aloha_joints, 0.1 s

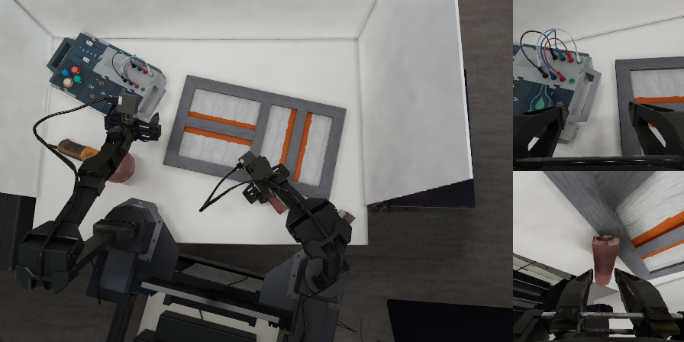R joints 46 20 30 -3 61 -2, 194 -99 70, -23 -27 -94, 77 -64 -1, 38. L joints 5 -20 59 -10 5 16, 335 323 199, 71 5 -70, 0 -100 -8, 67. Camera 85 -73 1202, 15 3 -99, 22 -98 0
[0.094, -0.356, 1.029, -0.179, 0.095, 0.280, 1.00, 0.798, 0.348, 0.527, -0.044, 1.056, -0.037, 0.57]

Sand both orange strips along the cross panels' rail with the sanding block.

[0.094, -0.356, 1.029, -0.179, 0.095, 0.280, 1.00, 0.665, 0.358, 0.481, -0.020, 1.075, 0.002, 0.00]
